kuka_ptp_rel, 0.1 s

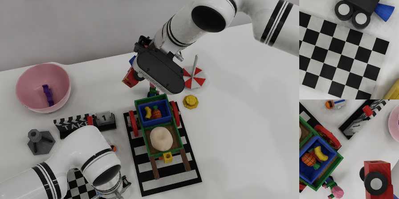R joints 76 98 -126 -51 63 62 -86, 524 -30 203, 40 22 -89, 61 66 44, 30. L joints -51 -105 148 75 -54 -69 -94, 268 116 16, 0 0 -100, 42 -91 0, 8. Camera 111 68 804, 45 -11 -89, -25 -97 0

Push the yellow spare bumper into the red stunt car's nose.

R: GRIP(0.0)
L: GRIP(0.0)
